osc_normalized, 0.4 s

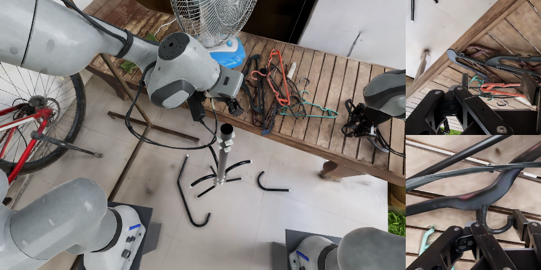R 464 -474 359, -7 12 -99, -100 2 7, 40. L 448 -29 501, 22 -45 -87, 90 43 0, 65. Camera 69 1 1067, 40 12 -91, 15 -99 -6

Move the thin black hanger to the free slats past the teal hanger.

[-0.014, -0.026, -0.018, 0.014, -0.001, -0.006, -0.24, -0.004, 0.002, 0.003, 0.000, 0.000, 0.000, -0.49]
